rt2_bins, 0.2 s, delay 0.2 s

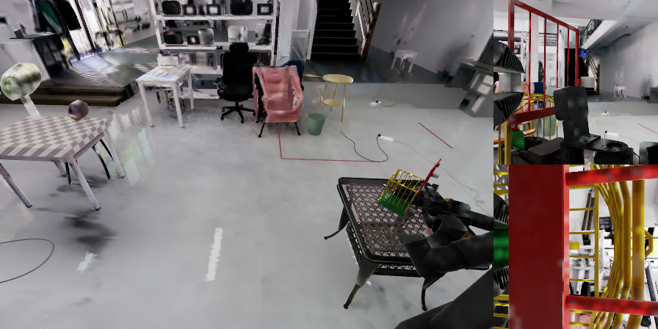R 578 15 100, 91 41 -9, 42 -91 0, 35. L 416 42 244, 81 -58 0, 0 0 -100, 22. Camera -163 1197 1055, 77 -23 -59, -29 -96 0

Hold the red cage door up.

0 129 129 128 128 128 128 255 128 128 128 128 128 128 255
